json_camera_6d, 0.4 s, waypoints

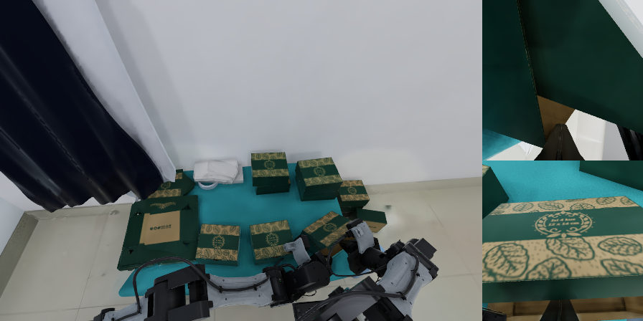R 316 260 720, -37 -5 93, 87 -37 32, 0. L 270 308 722, 75 -13 65, 41 -67 -61, 0. Camera 833, -3 -62 -78
{"right": {"position": [0.316, 0.260, 0.720], "rotation": [-0.329, -0.927, -0.180, 0.871, -0.372, 0.322], "gripper": 0.000}, "left": {"position": [0.270, 0.308, 0.722], "rotation": [-0.516, -0.727, 0.454, 0.412, -0.675, -0.612], "gripper": 0.000}}

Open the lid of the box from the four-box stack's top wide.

{"right": {"position": [0.319, 0.238, 0.708], "rotation": [-0.358, -0.914, -0.191, 0.862, -0.402, 0.309], "gripper": 0.000}, "left": {"position": [0.268, 0.313, 0.729], "rotation": [-0.524, -0.727, 0.443, 0.431, -0.675, -0.598], "gripper": 0.000}}
